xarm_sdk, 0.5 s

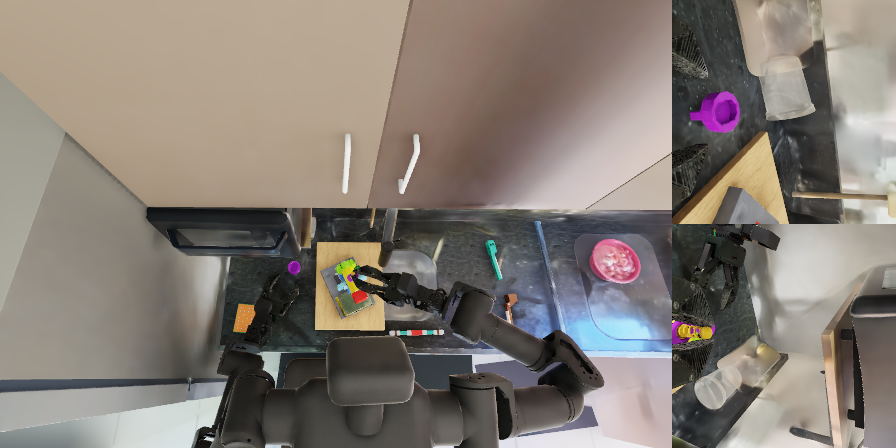R 353 -9 292, 41 83 -38, 90 -43 5, 12. L 403 223 48, 87 -36 -34, -39 -92 -3, 61. Camera 77 58 1347, 39 -1 -92, 0 -100 1
right.set_servo_cartesian([353.2, -9.3, 292.4, 172.9, -67.4, 71.3])
right.set_gripper_position(109)
left.set_servo_cartesian([403.3, 222.6, 47.9, -175.6, -70.1, -27.0])
left.set_gripper_position(545)

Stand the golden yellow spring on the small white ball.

right.set_servo_cartesian([353.1, -9.1, 285.4, 173.2, -67.4, 71.1])
right.set_gripper_position(0)
